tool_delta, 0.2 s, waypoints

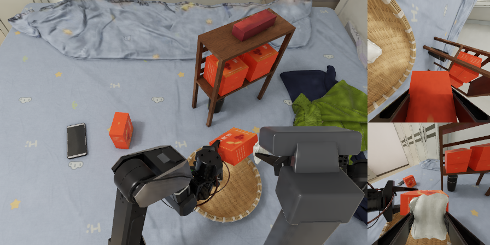R 249 621 298, -61 57 56, 74 17 65, 42. L 131 689 332, 40 42 82, -27 -80 54, 49. Camera 876, 2 85 53, 100 -2 0

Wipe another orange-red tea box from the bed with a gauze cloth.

R497492504498499500458 L503500502500502500457
